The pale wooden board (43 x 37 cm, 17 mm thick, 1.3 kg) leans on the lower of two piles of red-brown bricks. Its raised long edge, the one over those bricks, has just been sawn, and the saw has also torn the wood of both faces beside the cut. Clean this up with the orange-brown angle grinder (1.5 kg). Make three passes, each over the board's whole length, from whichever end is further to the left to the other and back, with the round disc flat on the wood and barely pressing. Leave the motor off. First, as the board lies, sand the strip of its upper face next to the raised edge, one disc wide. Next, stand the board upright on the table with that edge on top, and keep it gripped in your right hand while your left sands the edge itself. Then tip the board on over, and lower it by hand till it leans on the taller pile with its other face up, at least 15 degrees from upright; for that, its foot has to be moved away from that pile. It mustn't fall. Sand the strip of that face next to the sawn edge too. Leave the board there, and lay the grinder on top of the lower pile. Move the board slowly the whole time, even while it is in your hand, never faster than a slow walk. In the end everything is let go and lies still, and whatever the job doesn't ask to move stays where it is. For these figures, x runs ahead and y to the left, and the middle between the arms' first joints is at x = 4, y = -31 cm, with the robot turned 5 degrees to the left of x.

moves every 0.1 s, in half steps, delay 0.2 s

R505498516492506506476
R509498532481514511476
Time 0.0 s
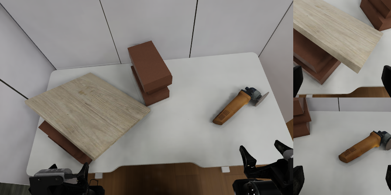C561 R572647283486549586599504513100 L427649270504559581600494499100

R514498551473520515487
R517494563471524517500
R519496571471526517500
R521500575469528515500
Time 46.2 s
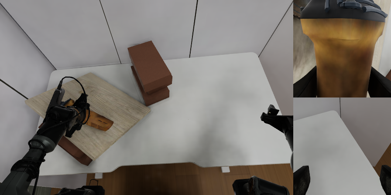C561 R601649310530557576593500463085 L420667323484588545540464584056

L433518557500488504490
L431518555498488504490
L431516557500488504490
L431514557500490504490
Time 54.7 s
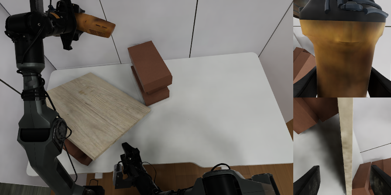C561 R461681290446528579525415546060 L438603380519559579527420553055

R491498512506502498500
R498496510
R502496508
R502496508
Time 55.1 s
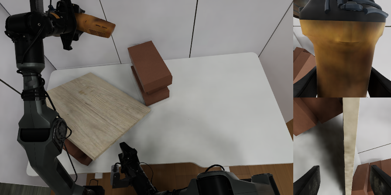C561 R459682291447525581525413543060 L439603380519559579527420553055

R502496506
R502496506
R502496506
R500496504
R500496502
hold
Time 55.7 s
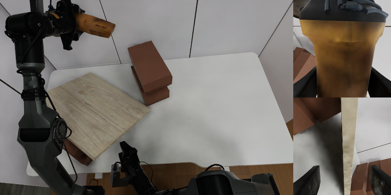C561 R459682292447525581525413543060 L439603380519559579527420553055

hold
hold
R483498521504502504500
R466498540508504504500
R468500539506504504500
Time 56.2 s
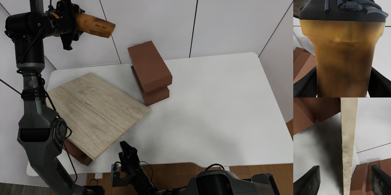C561 R458682292447525581525413542060 L439603380519559579527420553055

R472506541
R476510537
R474512533
R477514525
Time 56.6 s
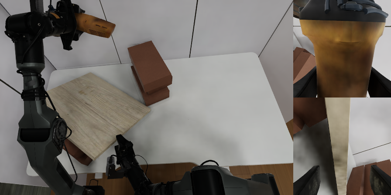C561 R454681299449520584528412539060 L439603380519559579527420553055

R481516519
R483516515
R483514513
R483514511
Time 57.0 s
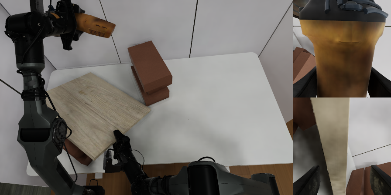C561 R451681304449520584529412538060 L439603380519559579527420553055

R485514511
R485514513
R487514511
R490512506
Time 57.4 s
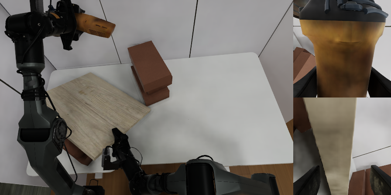C561 R449682306449520584528412538060 L439603380519559579527420553055

R492510500
R494510498
R494510498
R496510498
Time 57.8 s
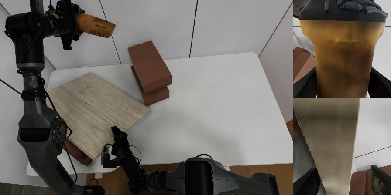C561 R449683308449520584528412538060 L439603380519559579527420553055

R496508498
R498506498
hold
hold
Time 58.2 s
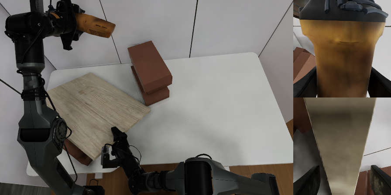C561 R448684307449521583527412540060 L439603380519559579527420553055

hold
hold
R500498500502500500460
R500500500502500500460
R500500500502500500460
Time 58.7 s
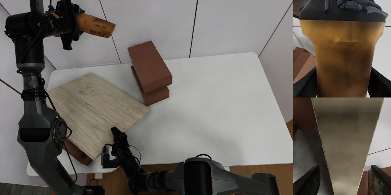C561 R448684307449522583527412540053 L439603380519559579527420553055

R500498500502502500474
R502498500500502500484
R502498502500502500484
R502498502500502500484
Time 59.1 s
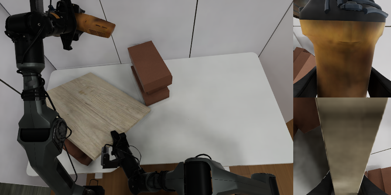C561 R448684307448521583527412539017 L439603380519559579527420553055

R500476504500502506490
R500454504499502512490
R500428506499504520490
R502404508499506526490
R504376510500508534490
R506352510500508542490
R508338508492508548490
R508352508494508546490
R508344508490508548490
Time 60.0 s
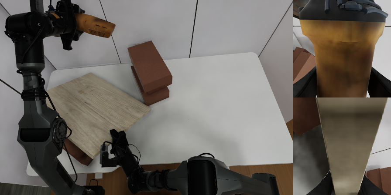C561 R448680308449524582528414542017 L439603380519559579527420553055

R506358506496506544490
R510352508492508548490
R514348511486508553490
R510356508492508550490
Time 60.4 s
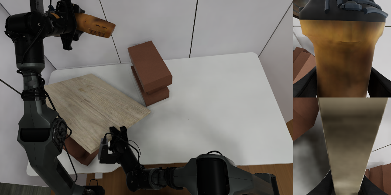C561 R449675308449527581534419548017 L439603380519559579527420553055

R512354509488510553490
R512352509486510553490
R516346511481510557490
R512358509488508551490
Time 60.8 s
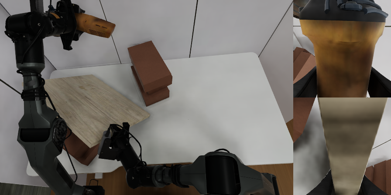C561 R450669309448531580542428555017 L439603380519559579527420553055

R514360509488510551490
R514362509488510551490
R516360509483512555490
R518360509481514559490
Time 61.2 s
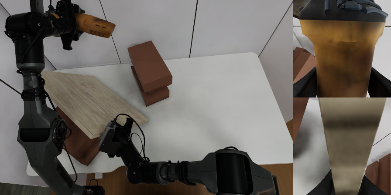C561 R452663310448534578554443561017 L439603380519559579527420553055

R520364509481516559490
R518370507481518557490
R518374505483518555490
R514380501485520555490
